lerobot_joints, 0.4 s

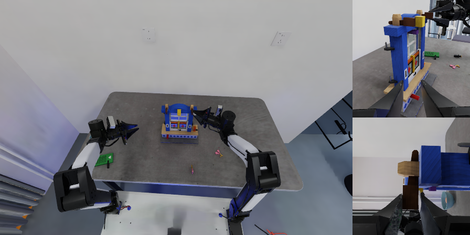R joints 11 97 61 39 -52 91, 432 -82 286, 46 89 0, 0 0 -100, 18. L joints 17 78 46 3 76 29, 343 230 244, 49 -86 -14, -87 -49 1, 21. Camera -105 -5 890, 64 3 -77, 5 -100 1
{"right_j1.pos": 11.5, "right_j2.pos": 97.0, "right_j3.pos": 61.4, "right_j4.pos": 39.3, "right_j5.pos": -51.8, "right_j6.pos": 91.0, "right_grip.pos": 21, "left_j1.pos": 16.8, "left_j2.pos": 78.1, "left_j3.pos": 46.3, "left_j4.pos": 2.7, "left_j5.pos": 75.6, "left_j6.pos": 29.0, "left_grip.pos": 24}

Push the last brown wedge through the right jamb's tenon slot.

{"right_j1.pos": 11.7, "right_j2.pos": 97.1, "right_j3.pos": 62.3, "right_j4.pos": 37.7, "right_j5.pos": -50.4, "right_j6.pos": 90.3, "right_grip.pos": 35, "left_j1.pos": 16.8, "left_j2.pos": 78.1, "left_j3.pos": 46.3, "left_j4.pos": 2.7, "left_j5.pos": 75.6, "left_j6.pos": 29.0, "left_grip.pos": 25}
